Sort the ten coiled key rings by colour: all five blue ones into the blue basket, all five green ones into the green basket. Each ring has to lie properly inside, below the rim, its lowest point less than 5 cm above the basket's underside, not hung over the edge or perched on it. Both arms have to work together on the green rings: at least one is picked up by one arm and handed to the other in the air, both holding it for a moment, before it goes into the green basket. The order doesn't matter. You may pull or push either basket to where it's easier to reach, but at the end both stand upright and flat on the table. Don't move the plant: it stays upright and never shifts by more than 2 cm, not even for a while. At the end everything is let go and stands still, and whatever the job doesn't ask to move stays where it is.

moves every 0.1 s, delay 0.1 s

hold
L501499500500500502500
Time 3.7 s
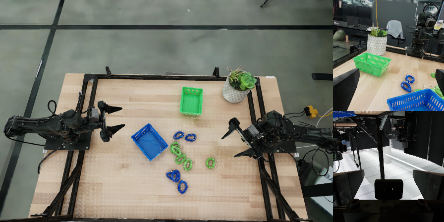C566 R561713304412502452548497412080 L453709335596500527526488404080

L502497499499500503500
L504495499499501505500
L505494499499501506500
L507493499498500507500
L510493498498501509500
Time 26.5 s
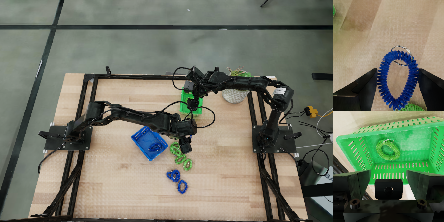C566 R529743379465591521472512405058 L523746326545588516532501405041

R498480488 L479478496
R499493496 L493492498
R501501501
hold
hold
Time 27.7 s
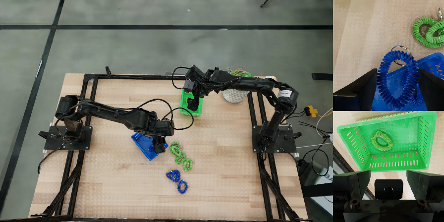C566 R528736375465591521472512405058 L489739324525595517525511404041

L474502500501502506490
L494500500
hold
hold
hold
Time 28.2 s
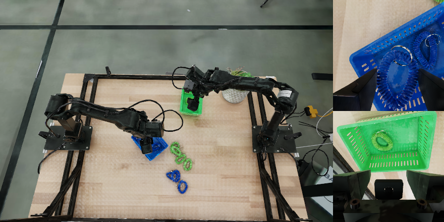C566 R528736375465591521472512405058 L478740324517597518521514403041

R499501499
R497503495500501500500
R495504490499503499500
R493506485498506498500
R490507480498507499500
R488509475498508499500
R487510471498510499500
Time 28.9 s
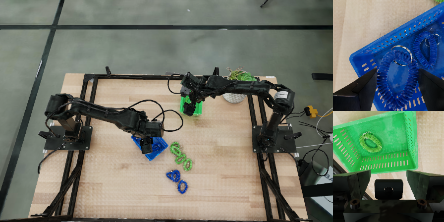C566 R524739367469592523464511407058 L478740324517597518521514403041

R487511467499511499500
R487511464500512499500
R488511462500512500500
R489510459500512501500
R490510457501512502500
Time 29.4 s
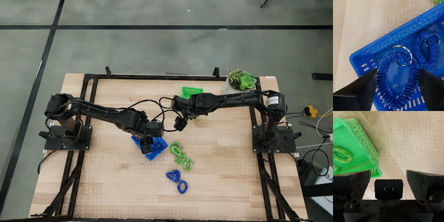C566 R518744348475592529447512416058 L478740324517597518521514403041

R492510457502512503500
R494510457502512504500
R495509456502512505500
R497507457503511506500
R499507459503510506500
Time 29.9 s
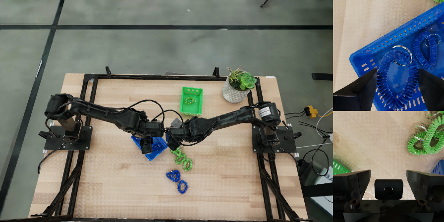C566 R515748329476589538431512428058 L478740324517597518521514403041

R501506462502508506500
R502506465502508507500
R502504469502507507500
R503504474502505506500
R503503479501504505500
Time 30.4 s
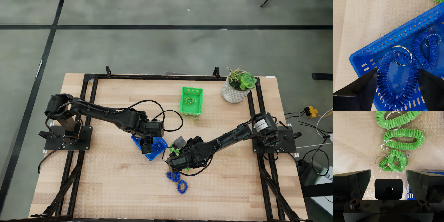C566 R515751310471584546421506439058 L478740324517597518521514403041

R502502485501503504500
R501501490500502503500
R501500496
hold
hold
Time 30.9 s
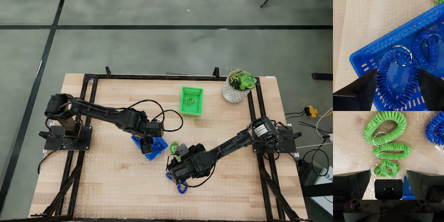C566 R516752305468582548419503441058 L478740324517597518521514403041

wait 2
R498502503 L501506500
R496503505 L501512500
R498503504 L500510500
R498503504 L500510501
R497504505 L500512500
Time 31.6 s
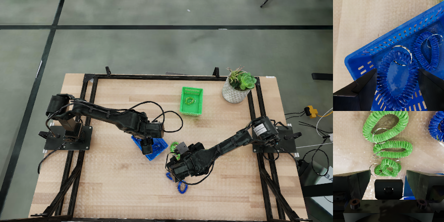C566 R515753307468582548419503441058 L478743324518597518521514403041

R498503504 L500510500
R498503504 L500509500
R498504505 L500513500
R498503504 L500510500
R499505502 L500510500
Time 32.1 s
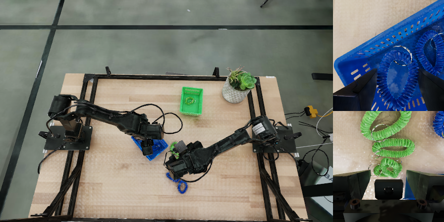C566 R514754309468582548419503441058 L478748324518597518521514403041

R500508501 L500512500
R500505500 L499510500
R500505500 L499508500
R500508500 L500509500
R500506500500500500460 L500507500500500500514
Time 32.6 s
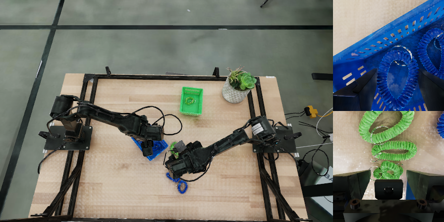C566 R513757310468582548419503441058 L478753324518597518521514403041

R500503500500500500460 L500504500500500500509
R500501500500500499460 L500501500500500500508
R500501500500500499469
R500501500500500500469 L499502500
R500500499500499500469
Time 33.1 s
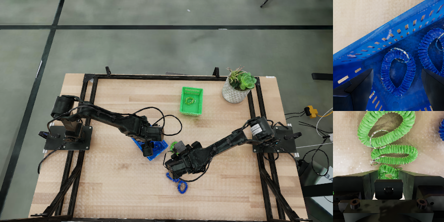C566 R513758310469582548419503441031 L478754324518597517521514403050

R501486503 L499488500
R502471506 L500474500
R505463518 L504467496
R508464529 L506469493
R509464535 L511469490500500500512
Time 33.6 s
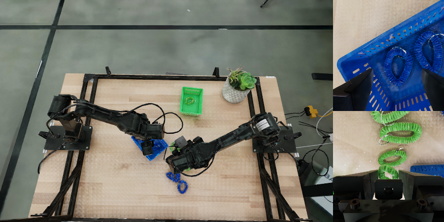C566 R515745316468582547419503441031 L479743323518597517521514403050

R509464535 L513469490500500500512
R506478520 L508482494500500500507
R502493506 L503494498
hold
hold
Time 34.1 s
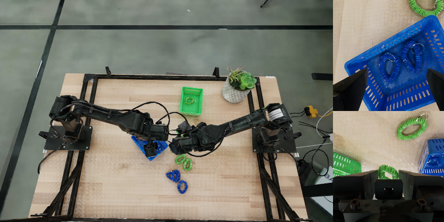C566 R517736325469582547420503440031 L483735320518597517521514403061

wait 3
R500500503500499498490
R501501508500497496490
R502502511500494494490
R503503515500492493490
R504504518499491492490
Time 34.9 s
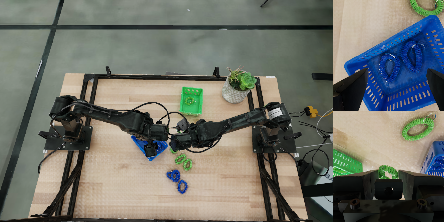C566 R518737329472585545424509435031 L483735320518597518521514403061

R504504520499490491490
R506504521499488490490
R507504523498487490490
R508504524497485490490
R508503525497484490490
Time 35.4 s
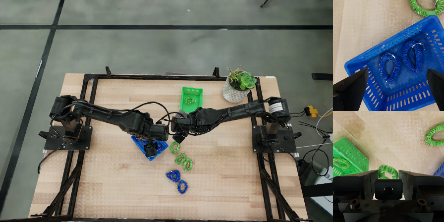C566 R521739340478591535441517421031 L483735320518597518521514403061

R509503525497484491490
R510502524496483493490
R511501524496483494490
R511501523496483495490
R511501522497483496490
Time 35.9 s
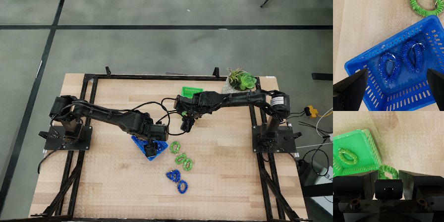C566 R527739353481596522468515407031 L483735320518597518521514403061

R511500520497483497490
R510499520497484498490
R510499518497485499490
R509498516497486501490
R508499513498488501490
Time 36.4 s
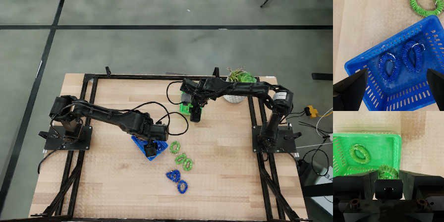C566 R531739362480597512492510401031 L483735320518597518521514403061

R507499511499490501490
R506499509499492501490
R504498506499494501490
R503499504500496501490
hold
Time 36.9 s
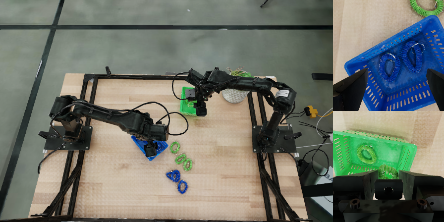C566 R534739367476597506507507400031 L483735320518597518521514403061

hold
hold
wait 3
L506502497499502499500
L524508488497507497500
L546515477495514493500
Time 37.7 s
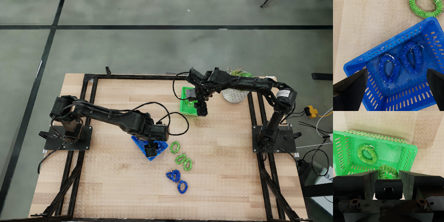C566 R534739367476597506507508401031 L485736319519597517520513403061

L563521467493521489500
L570524461493524487500
L569525459494525486500
L560524460496524486500
L546520468497519487500
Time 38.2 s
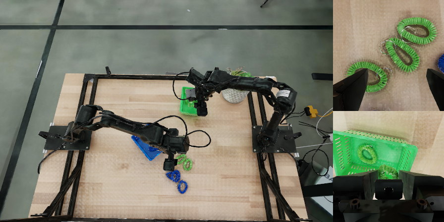C566 R534739367476597506507508401031 L517750299541591492480501402061

L528513479498512492500
L511505492499505497500
L503500498
hold
hold
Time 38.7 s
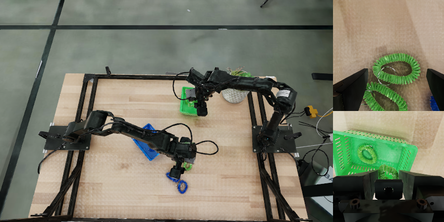C566 R534739367476597506507508401031 L524753294546588486470500405061

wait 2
R498503504 L501502500500500500511
R497507507 L501504499500500500511
R497510509 L502504499500500500507
R498509509 L502504499
R499511506 L503505499
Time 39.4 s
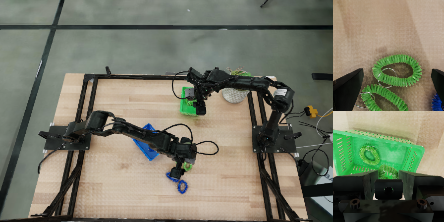C566 R533741369476597506507507401031 L525754294546587486470500405072

R499512502 L502505500
R500514500 L502505499
R500514499 L502505499
R501514500 L502505499
R501514500 L501505499
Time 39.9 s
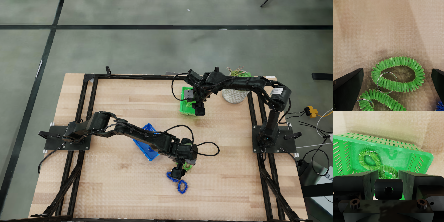C566 R533748370476597506507508401031 L526757294546588486470500405072

R500514500 L500505500
R500514500 L500506500
R500513500 L500506500
R500511500 L499506500
R501507500500500499514 L499504500500500500460
